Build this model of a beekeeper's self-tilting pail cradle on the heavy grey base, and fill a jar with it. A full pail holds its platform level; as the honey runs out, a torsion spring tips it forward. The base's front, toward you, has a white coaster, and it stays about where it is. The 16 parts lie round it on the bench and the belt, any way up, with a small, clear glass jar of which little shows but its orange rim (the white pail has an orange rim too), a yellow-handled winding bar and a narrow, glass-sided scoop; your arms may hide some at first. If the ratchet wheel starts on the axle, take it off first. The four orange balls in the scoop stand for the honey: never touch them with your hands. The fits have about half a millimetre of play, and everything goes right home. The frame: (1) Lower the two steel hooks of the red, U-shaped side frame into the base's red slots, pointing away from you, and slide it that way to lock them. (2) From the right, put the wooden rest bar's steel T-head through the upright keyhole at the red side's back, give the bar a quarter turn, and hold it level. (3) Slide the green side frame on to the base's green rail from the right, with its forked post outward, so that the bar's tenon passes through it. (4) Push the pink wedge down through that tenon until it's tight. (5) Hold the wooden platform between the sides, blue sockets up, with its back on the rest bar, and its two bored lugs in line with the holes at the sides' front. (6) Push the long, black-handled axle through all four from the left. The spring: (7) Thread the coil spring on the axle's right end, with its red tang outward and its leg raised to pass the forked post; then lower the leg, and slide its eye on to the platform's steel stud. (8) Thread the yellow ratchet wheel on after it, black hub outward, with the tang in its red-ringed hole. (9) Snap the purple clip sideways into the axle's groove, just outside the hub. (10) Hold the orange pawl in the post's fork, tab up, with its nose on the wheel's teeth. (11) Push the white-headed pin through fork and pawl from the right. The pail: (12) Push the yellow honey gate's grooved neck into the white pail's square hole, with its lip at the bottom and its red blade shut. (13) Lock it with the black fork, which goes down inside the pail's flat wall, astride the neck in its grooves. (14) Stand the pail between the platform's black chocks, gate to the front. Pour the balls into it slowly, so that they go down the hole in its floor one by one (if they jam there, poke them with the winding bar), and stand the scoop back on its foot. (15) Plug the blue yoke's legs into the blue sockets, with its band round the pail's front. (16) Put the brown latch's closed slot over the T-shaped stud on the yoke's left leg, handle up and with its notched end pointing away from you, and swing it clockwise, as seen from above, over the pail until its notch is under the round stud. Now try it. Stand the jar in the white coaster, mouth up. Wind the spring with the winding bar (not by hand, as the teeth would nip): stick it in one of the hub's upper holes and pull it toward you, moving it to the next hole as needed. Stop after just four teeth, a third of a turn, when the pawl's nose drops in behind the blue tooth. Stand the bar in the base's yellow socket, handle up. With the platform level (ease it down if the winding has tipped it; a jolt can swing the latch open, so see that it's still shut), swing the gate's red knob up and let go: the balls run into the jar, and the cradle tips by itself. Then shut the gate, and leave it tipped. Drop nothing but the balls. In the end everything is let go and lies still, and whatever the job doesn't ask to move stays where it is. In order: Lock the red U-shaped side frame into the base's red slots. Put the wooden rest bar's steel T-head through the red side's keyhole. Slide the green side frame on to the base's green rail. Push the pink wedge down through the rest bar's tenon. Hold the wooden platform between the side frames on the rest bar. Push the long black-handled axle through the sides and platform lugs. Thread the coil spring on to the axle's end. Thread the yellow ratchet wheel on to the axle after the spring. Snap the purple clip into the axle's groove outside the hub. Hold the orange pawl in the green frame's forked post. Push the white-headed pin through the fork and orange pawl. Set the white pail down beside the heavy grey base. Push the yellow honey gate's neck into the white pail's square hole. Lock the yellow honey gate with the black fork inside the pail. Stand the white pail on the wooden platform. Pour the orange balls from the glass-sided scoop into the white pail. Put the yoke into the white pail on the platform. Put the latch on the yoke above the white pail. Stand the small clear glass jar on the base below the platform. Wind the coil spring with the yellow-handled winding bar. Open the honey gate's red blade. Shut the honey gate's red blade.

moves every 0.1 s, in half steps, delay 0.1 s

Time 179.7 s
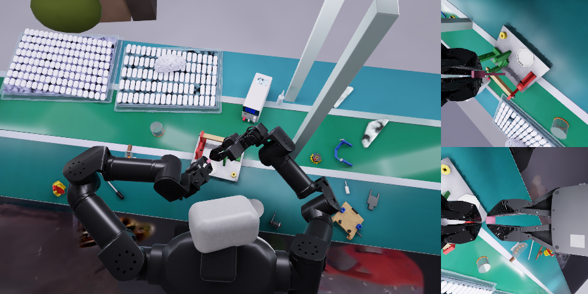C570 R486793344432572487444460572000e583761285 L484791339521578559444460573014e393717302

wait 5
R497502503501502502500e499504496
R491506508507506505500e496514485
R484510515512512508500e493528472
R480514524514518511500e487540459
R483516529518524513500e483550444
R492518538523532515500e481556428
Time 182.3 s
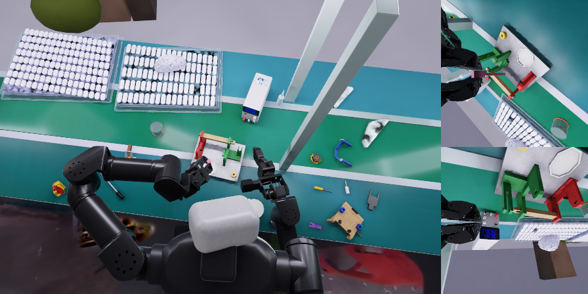C570 R535809362473544586502411546000e568782221 L484791339521578559444460573014e393717302

R503494503
R503496503
R504496502
R504496502
R504496502
R504496502
R504496502
R503496500
R501498502
hold
L501500502e500500500
L507504505499500498490e501502502
L514508511496498495490e505502503
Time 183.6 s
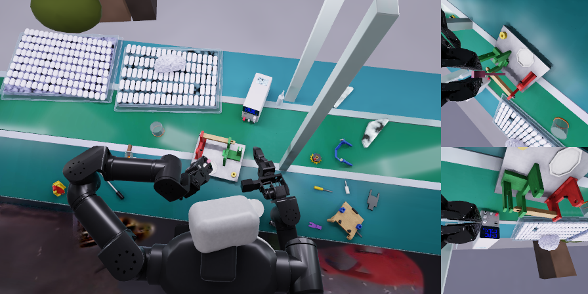C570 R535809362473543586502411545000e568782221 L484792340521578559444460573014e394717302

L523512522495498491490e507502505
L531516529493498488490e508502507
L535520534491498486490e512504508
L541520541492500483490e515506509
L545522546492500483490e516506510
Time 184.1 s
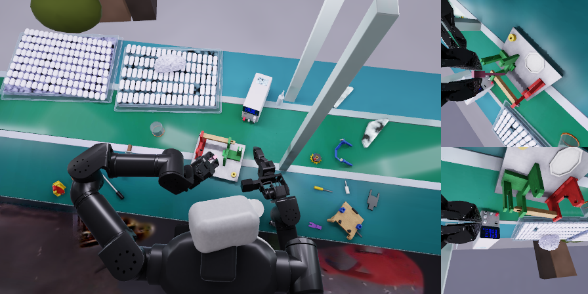C570 R536809362473543586502411545000e568782221 L492795346529579555440470575014e396718304

L547520552492502481490e520506512
L552518555494504479490e521506514
L550516562494506479490e524508514
L555514561494508479490e528508516
L550510565496510480490e528508516
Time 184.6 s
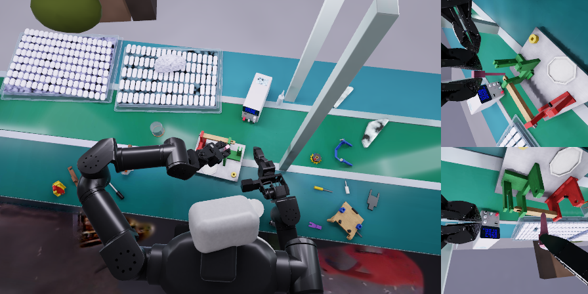C570 R536809362473543586502411545000e568782221 L506798359546575547440487579014e401719307

L550506562498514481490e530510515
L543504560498516481490e530510515
L542500556499518483490e531510513
L533502550501522486490e531510513
L530502543503524487490e531510513
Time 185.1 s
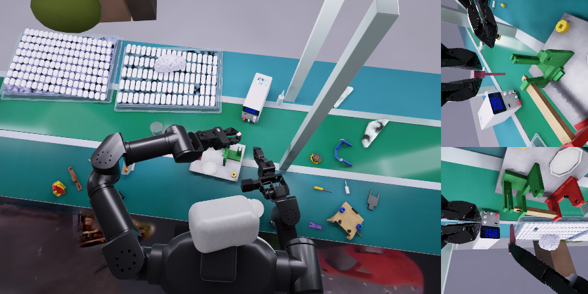C570 R536809362473543586502411545000e568782221 L519798373565566537453498588014e409721311

L519504536502526490490e530508512
L513506526503528495490e532508510
L505508519503528497490e530508509
L500510510503530500490e530510509
L493512503503530503490e529510507
